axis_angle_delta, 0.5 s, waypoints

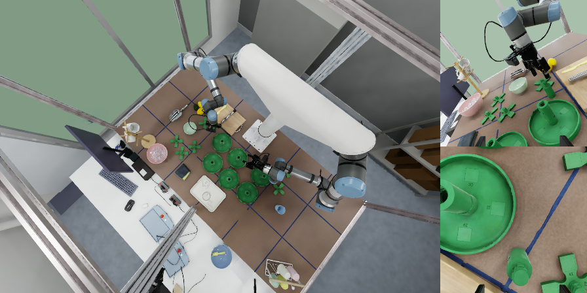R 270 -389 125, 0 -1 -100, 49 -87 1, 88. L 323 26 288, 18 -92 -34, -86 2 -51, 88. Camera 554 -51 1503, -13 -12 -98, -67 74 0

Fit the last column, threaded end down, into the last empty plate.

right position: 0.0 0.0 0.0; rotation: 0.97 -0.09 0.23 0.1
left position: 0.0 -0.2 0.4; rotation: -0.97 0.13 0.18 0.6; gripper: 8.7
